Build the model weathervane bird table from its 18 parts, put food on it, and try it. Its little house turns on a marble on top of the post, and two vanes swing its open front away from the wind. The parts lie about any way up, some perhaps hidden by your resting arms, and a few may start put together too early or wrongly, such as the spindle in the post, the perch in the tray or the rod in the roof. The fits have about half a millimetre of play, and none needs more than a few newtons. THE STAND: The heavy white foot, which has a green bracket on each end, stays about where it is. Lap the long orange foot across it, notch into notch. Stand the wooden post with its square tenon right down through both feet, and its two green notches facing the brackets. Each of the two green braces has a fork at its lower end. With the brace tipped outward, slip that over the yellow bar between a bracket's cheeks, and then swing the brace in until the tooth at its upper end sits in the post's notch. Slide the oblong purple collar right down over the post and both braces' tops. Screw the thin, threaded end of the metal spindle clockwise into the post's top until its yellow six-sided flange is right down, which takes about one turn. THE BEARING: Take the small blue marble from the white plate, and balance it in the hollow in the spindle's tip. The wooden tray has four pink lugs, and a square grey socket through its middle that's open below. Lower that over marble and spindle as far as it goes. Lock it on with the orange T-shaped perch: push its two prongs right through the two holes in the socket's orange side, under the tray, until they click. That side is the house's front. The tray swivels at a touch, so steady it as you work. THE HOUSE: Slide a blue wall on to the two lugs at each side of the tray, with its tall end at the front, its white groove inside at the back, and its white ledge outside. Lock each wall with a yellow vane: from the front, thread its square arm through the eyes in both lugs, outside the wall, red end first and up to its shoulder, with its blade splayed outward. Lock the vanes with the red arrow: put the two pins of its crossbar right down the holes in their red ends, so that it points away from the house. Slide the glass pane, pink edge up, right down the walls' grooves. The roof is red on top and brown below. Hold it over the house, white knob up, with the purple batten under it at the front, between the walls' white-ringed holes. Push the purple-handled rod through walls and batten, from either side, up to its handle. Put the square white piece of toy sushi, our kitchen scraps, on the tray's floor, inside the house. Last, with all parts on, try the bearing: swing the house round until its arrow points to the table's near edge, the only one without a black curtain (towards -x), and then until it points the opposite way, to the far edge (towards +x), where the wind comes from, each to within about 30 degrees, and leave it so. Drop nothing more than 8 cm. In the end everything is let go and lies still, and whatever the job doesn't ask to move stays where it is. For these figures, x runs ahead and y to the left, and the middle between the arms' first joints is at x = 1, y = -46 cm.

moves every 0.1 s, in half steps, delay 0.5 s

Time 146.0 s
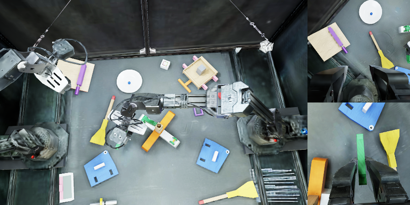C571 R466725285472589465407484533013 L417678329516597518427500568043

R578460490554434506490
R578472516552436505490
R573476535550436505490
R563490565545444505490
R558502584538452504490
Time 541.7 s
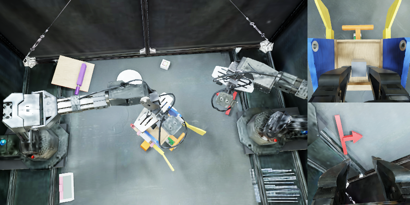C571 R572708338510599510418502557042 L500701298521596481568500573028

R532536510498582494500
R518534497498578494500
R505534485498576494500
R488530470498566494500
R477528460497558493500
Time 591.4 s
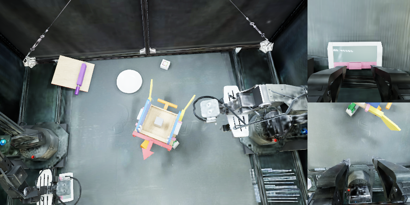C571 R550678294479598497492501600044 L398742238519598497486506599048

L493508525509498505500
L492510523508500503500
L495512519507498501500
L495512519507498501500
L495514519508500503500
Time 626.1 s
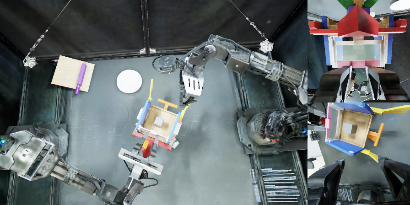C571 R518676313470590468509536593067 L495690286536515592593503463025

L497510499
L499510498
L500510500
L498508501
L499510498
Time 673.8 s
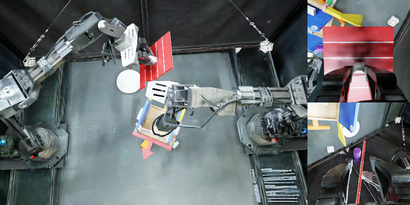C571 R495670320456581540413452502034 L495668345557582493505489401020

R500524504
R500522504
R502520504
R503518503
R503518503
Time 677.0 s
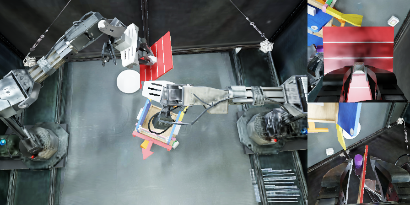C571 R493675322456581539412452502032 L495668345557582493505489401020

R503516501498500496483
R503516501498500496484
R503516501498500496484
R503516501
R503516501
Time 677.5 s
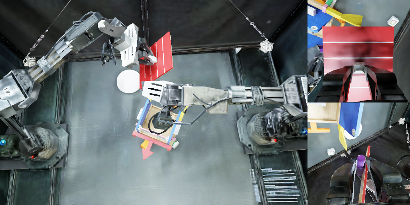C571 R493676322457581539412453502017 L495668345557582493505489401020

R503516501
R503516501
R503514501
R503514501
R503510501
R503510501
R502510499
R502510499
R503510501
R502510499
R502510499
R502510499
R502510499
R502510499
R502510499
R503510501
R502510499
R502510499
R502510499
R502510499
R502510499
R502510499
R503510501
R502506499
R500502500
R499500498500500500490
R498500496
R498498490
R500498485
R500498478
R499496472
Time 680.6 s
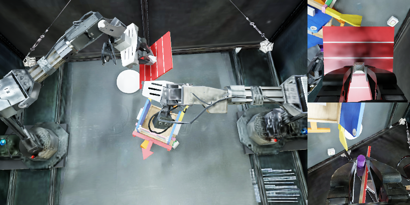C571 R494676323458582539412453502016 L495668346557582494505489401020

R501494465
R498494460
R498494464 L496500506
R496494469 L494502507
R496494469 L495502509
R496494469 L494500511
R494492470 L494502511
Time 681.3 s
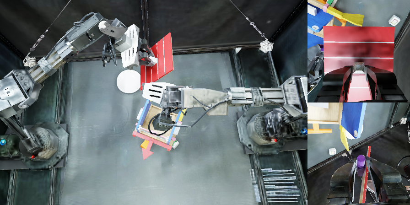C571 R494676321459582540411454503016 L496668344557582492503489401020

R494494470 L494504511
R495492472 L494502511
R497494471 L494500511
R495494472 L494502511
R495494472 L494500511
R495494472 L494502511
R494492470 L494502511
R493490468497496503490 L494504511
R493488466 L493502509
R493486466499494503490 L492500512
R493488466499494503490 L494502511
R491488467499494503490 L494500511
R491488467499494503490 L492502512
R492488469499494503490 L493502514
R493490468499494503490 L492502512
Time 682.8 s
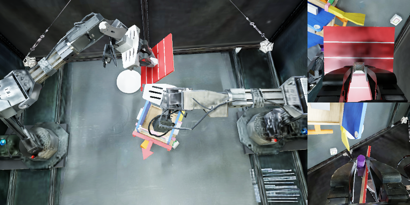C571 R495676320460582541411454504016 L496668343557582492503488401020

R492488469498494505490 L493504514
R493488473498494505490 L494502511
R494488474498494505490 L494502511
R494490474497496503490 L493500509
R495490476 L496500506
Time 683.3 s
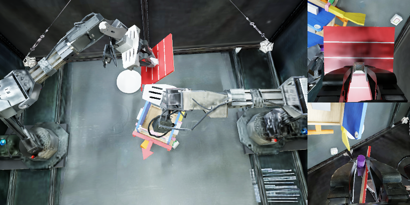C571 R495676319460582541411455504016 L496668344557582492503488401020

R495488476 L496502506
R494488474499494503490 L496502506
R495488476499494503490 L496500506
R493488477500496504490 L496502506
R493488479500496504490 L496502506
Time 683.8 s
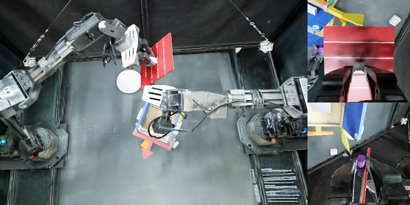C571 R494676319460582540411455504016 L496668344557582492504488401020

R495488478 L496502506
R494490481 L497502503
R495488483 L497502503
R495490483 L497502503
R495488483 L497500503
R495488483 L497500503
R495490483 L497502503
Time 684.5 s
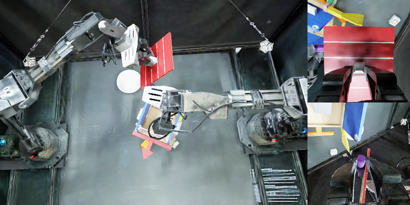C571 R494676318460582540411455503016 L495668345557582493504489401020

R495488483
R495488483
R495490483
R495488483
R495488483
R495488483
R494488485
R494488485
R495488487
R495488487
R495488487
R495490489
R497490493 L501496497
R498490494
R498490494
R498492494 L502500495
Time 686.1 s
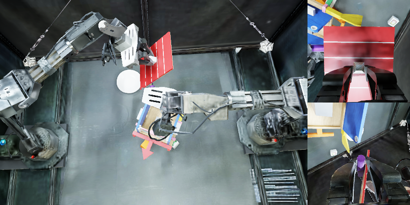C571 R494676317459582540411455502016 L495668346557582494505489401020

R498492496
R497492499
R497492499 L503498497
R498490494 L503498497
R498490490 L502500495
R498488484
R499488481
R499490483 L503502497
R500488485
R499490483
R499490483
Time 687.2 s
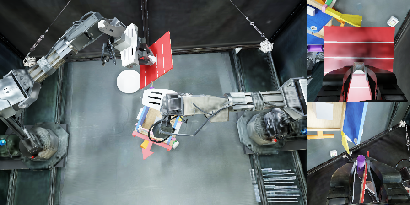C571 R494675315459582539411454502016 L495668346557582494505489401020

R499488487
R499490487
R498490486499500503490
R498488486
R499490487
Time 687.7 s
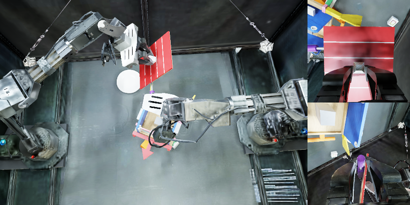C571 R494675311459582539411454502016 L495668346557582494505489401020

R497490488
R498490486
R498490486499498503490
R499492487
R498492486
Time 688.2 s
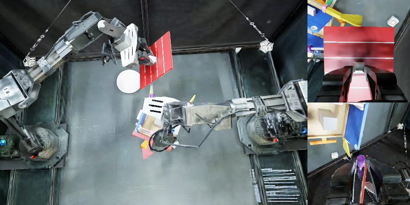C571 R494674308459582539411454503016 L495668345557582493505489401020

R498492479
R498490475
R498492479
R498492484
R498490484
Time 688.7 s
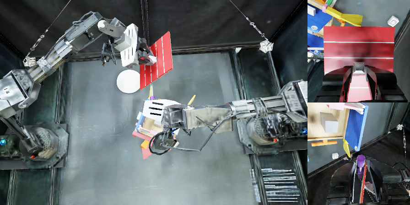C571 R495674307459583538411454503016 L495668345557582493505489401020

R499490481
R498492486
R498492486
R498492486
R498492484
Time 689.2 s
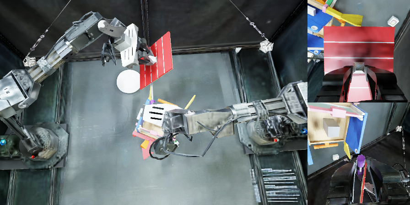C571 R495674303458583538411454503016 L495668345557582493505489401020

R497492488
R499492487
R498490486
R499492483
R499492487501502502490
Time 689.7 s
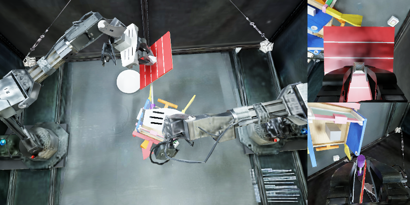C571 R495673299458583538411454503016 L495668345557582494505489401020

R499492487
R498494490
R497492488
R499492492
R500492489
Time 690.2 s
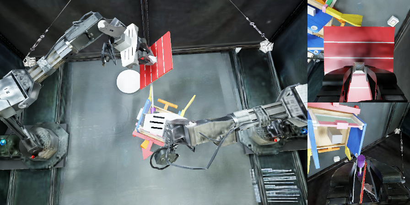C571 R495673296458583537411454503016 L495668345557582494505489401020

R499492487
R499490487
R498492490
R499492492501500502490
R498492490
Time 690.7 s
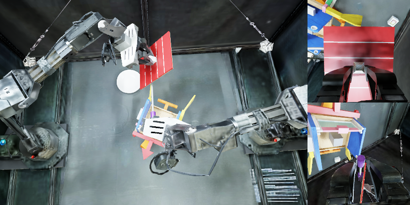C571 R495673293458583538411454503016 L495668345557582494505489401020

R498490486499500503490
R498490490
R499492492
R500492489498500501490
R501490487
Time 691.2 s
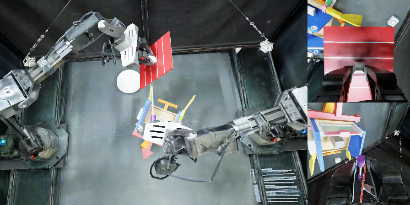C571 R495672289458583537411454503016 L495668345557582494505489401020

R500492489
R500492489
R497492488499500503490
R499490487
R498490490
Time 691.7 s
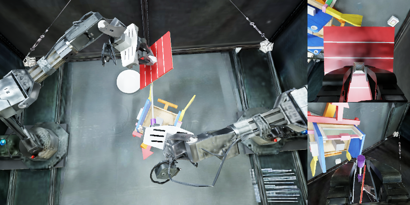C571 R495672286458583536411454503016 L495668345557582494505489401020

R500492496
R498492501
R497494503
R499494503
R498494505
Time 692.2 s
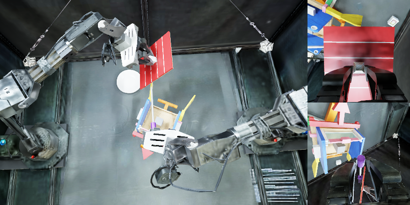C571 R495671283458583536411454503016 L495668345557582494505489401020

R498494505
R499492503
R499494503
R499494503
R497492503
R498492505
R499494503
R499494503
R499494503
R499492503
R499494503
R499494503
R499494503
R499494503
R499494503
R499494503
R499494503
R497494503
R499494503
R500494504
R505482496
R510470487
R533472495504500498490
R554484506508502494490
R580496526513504490490 L494496492505508502490
R596508538519506488490 L489492483511516506490
R603516544523506486490 L482484466521528509490
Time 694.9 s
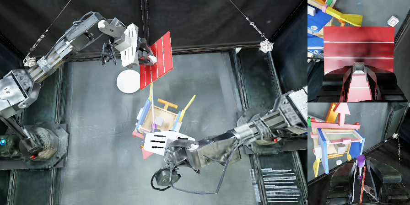C571 R496670282458584536411454503016 L495668345557582494505489401020

R603520546525506487490 L477476455528538510490
R600522543525506487490 L474468448532544510490
R596522543524504490490 L473464446533546512490
R583518539522504491490 L475466445533548512490
R574516537521504493490 L476468447533548512490
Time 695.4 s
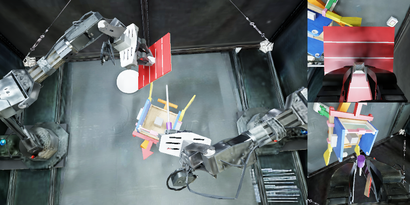C571 R512671285466583545408462501016 L493669344553585493497494400020

R560516531517502495490 L479472448533548512490
R550514527516502496490 L479474450534548514490
R534508520511502495490 L485476452534548514490
R524506516509502496490 L487478453534548514490
R514504514506502498490 L492482454534548514490
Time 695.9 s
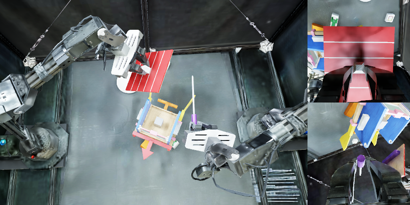C571 R531675292474576559405469498016 L489665333541591496461514409020

R508502510 L493486457534548514490
R505502507 L498488460534548514490
R503500507 L503492460533548517490
R503500507 L508498462532548519490
R503500507 L513508464532548519490
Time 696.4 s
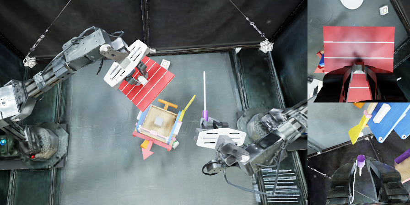C571 R538677295476573564404471497016 L487663322531595505428527435020

R503500507 L520510464532546519490
R503500507 L522512465533546521490
R503500507 L529514464533546521490
R503500507 L532514467533546521490
R502502506 L536516468533546521490
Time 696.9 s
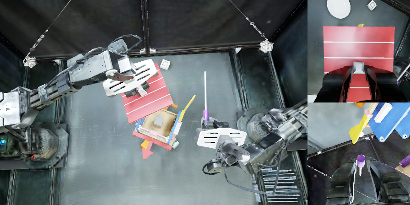C571 R539677295476573564404471498016 L488662313523596517407527474020

R502500506 L542520470533544523490
R503500507 L541526474530538520490
R503500507 L537526478527532517490
R502502506 L521526489517520510490
R502502506 L508524499510508504490
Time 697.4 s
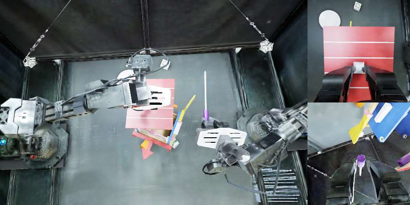C571 R539677295476573564404471498016 L494665304518593531402513515020

R502502506 L500520506507502501490
R502502506 L496512506
R503500507 L494496507
R502500506 L492486508
R502500504 L492482506
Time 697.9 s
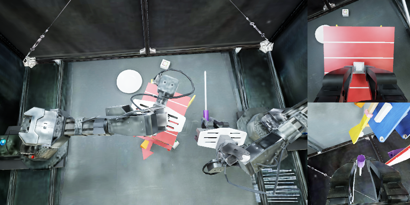C571 R539677295476573564404471498016 L502672299515590540407499538020

R502500504 L492482508505498496490
L490480508
R502500504 L490480506
L490482506
R500500504 L492482506
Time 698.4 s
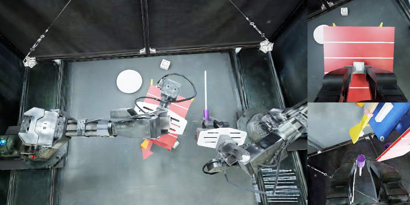C571 R539677296476573564404471497016 L502676299514590541408497539020

L492482506
L492480506
L492480506
L490480506
L492480506
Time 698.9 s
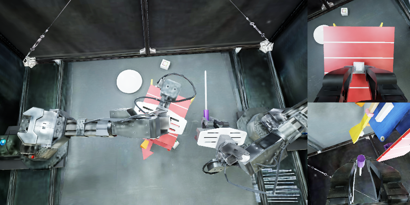C571 R539677296476573565404471497016 L502676299514590541408497538020

L492482506
L492480506
L492482506
L492480506
L492480506
L492480506
L492480506
L492482506
L492482506
L493484503
L494488502
L494488502
L494494500
L491500499502498495490
L490502497501500493490
L491502499503500492490
L492502497502500495490
L492500497
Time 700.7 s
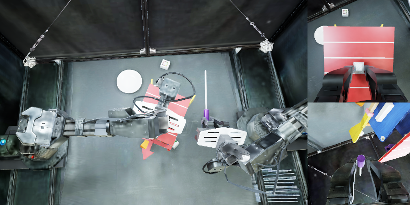C571 R539677296476573565404471497016 L501675300515590542408497538020

L495496498
L494494500
L495492498
L494492500
L496490500
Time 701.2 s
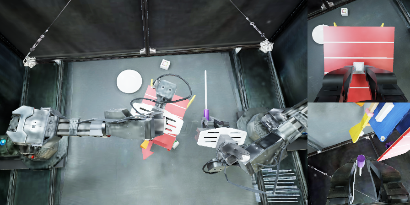C571 R539677296476573565404471497016 L501678299517589542407500537020

L494492502
L494490502
L496492502
L496490502
L496492500
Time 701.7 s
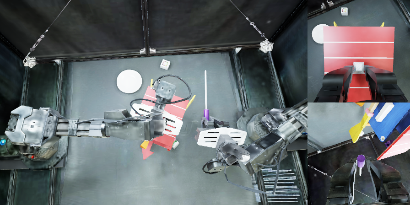C571 R539677296476573565404471497016 L500678299517589542407500537020

L496492502
L496492500
L496492500
L496492500
L496490502
L496490502
L496492502
L497494499
L496494502
L496494502
L496494502
L498494501
L498494501
L496492502
L498494501
L498494501
L498494501
L498498501
L499500503
L498502501
L498502501
L498502501
L500504500
L498506501
L498508501
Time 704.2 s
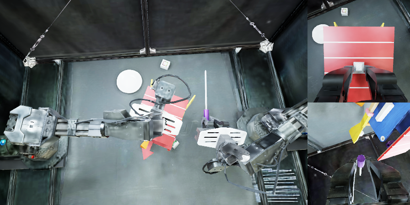C571 R539677296476573565404471497016 L500678299518589542407501537020

L498508501
L498510501
L498506501
L498506501
L498506501
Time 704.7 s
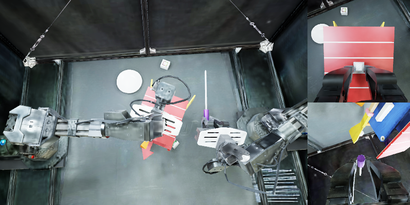C571 R539677296476573565404471497016 L500680299518589542407501537020

L498506501
L496506502
L498502501
L498500501
L499498503
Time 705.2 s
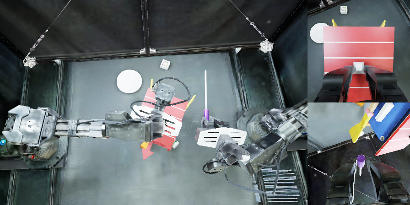C571 R539677296476573565404471497016 L500682299518589542407501537020

hold
hold
L498496501
L499498503
hold
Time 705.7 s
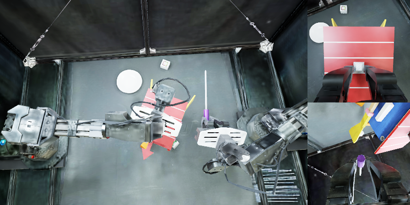C571 R539677296476573565404471497016 L500683299518589542407501537020

hold
R514500498501494497490
R527502497500488496490
R550506497499476492490
R563510491497468488490
R579516487497454482490
R589522485498446479490
R585524480500442478490
R578524479500440478490
R560524477502438478490
R548526476502438480490
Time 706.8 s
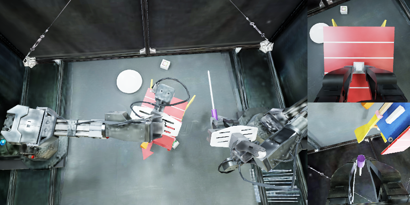C571 R550678296470575559405478480016 L500683299518589543407501537020

R530526473503438481490
R518524469506438482490
R503524466507442484490
R494524466505444485490
R485520474504456490490
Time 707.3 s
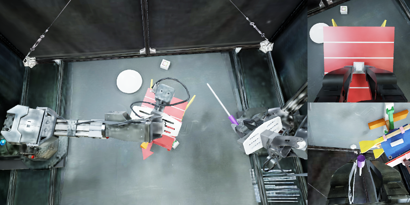C571 R565682292458581541421490439016 L500683299518589543407501537020

R478516483503468492490
R476512495504484494490
R478508500503494497490
R484506502
R487506501
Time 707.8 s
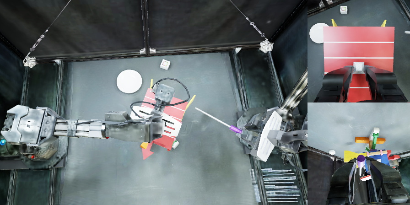C571 R566686286453585523455499411016 L500683299518589543407501537020

R493508499
R497508497
R498506494
R498506496
R498506496
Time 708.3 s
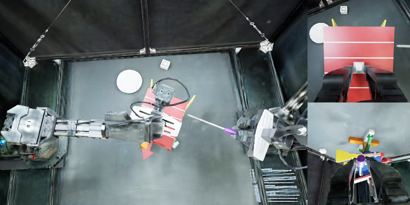C571 R562686286452585520462500408016 L500683299518589543407501537020

R498506496
R498506496
R498506496
R498506496
R498506496
R498506496
R498506496
R499504498
R499504498
R499504498
R499504498
R498504496
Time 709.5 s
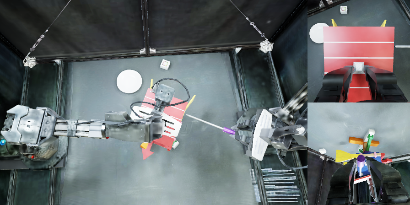C571 R562687286452586520462500408016 L500683299518589543407501537020

R499504498
R499504498
hold
R499504498
R499504498
hold
R499504498
hold
R492504497500500496490
R486504497501502493490
R482504499501504493490
R482502494
R486500493
R488498492
R491498493499500498490
R494498496
R496498495
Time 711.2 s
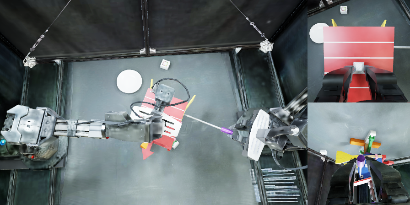C571 R560688287456587521461503408016 L500683299518589543407501537020

R496496495
R496496495
R496496495
R496498495
R496498495
